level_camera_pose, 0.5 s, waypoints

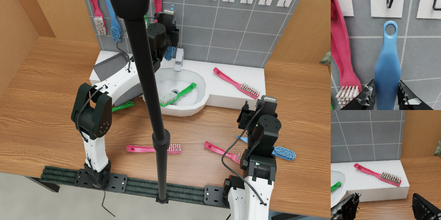R 302 695 428, 23 25 94, 97 1 -24, 57. L 18 620 754, 30 6 95, 95 -1 -30, 28. Camera 981, 0 86 51, 100 0 0
R576674357523525594597501476057 L504655439530506595595499470028

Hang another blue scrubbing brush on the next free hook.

R575674357523525594597501476057 L504648441531502595595499469023
